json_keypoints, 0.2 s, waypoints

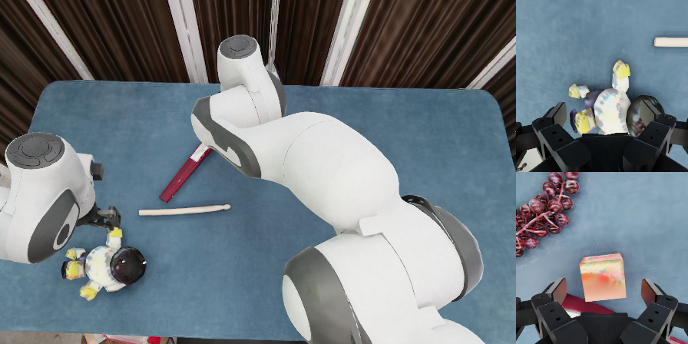R 672 49 69, 0 -1 -100, -99 12 0, 85. L 372 368 139, -12 20 -97, 12 -97 -21, 85. Camera 228 -9 879, 38 2 -92, 7 -100 1
{"right": {"points": [671.9, 50.3, 189.4, 724.4, 42.9, 69.6, 620.2, 55.9, 69.1]}, "left": {"points": [387.2, 344.7, 255.6, 378.7, 317.6, 127.8, 365.9, 419.0, 150.0]}}

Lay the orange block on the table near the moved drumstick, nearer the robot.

{"right": {"points": [674.3, 56.5, 163.7, 726.5, 55.0, 43.5, 621.5, 57.7, 43.8]}, "left": {"points": [387.2, 344.9, 255.8, 378.7, 317.6, 128.0, 366.0, 419.4, 150.3]}}
